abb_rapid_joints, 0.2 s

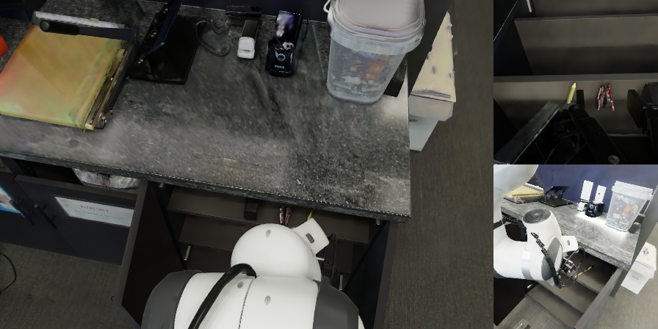R joints 8 65 -12 -105 -21 202 25, 667 11 112, 48 1 -88, -1 100 0, 49. Camera 228 6 1110, 54 14 -83, 24 -97 0
MoveAbsJ [7.8,65.1,-11.8,-105.5,-21.4,202.2,25.5], vmax, fine, tool0;
g_MoveTo 48.6;

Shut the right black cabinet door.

MoveAbsJ [-0.3,54.6,-7.2,-114.6,-29.4,194.8,24.5], vmax, fine, tool0;
g_MoveTo 7.8;
